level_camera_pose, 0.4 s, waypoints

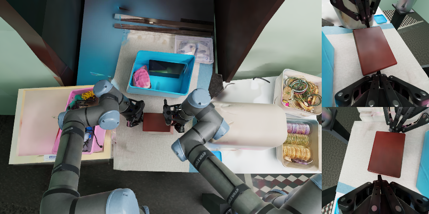R 62 1094 177, -26 95 -16, -15 13 98, 0. L -92 1121 196, 45 85 -28, -36 -12 -92, 0. Camera 1207, 0 97 23, 100 0 0
R515774294474595484485513598000 L477780299545585472464488408000

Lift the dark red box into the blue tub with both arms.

R516753303474595484484512598000 L479760308546584472464489407000
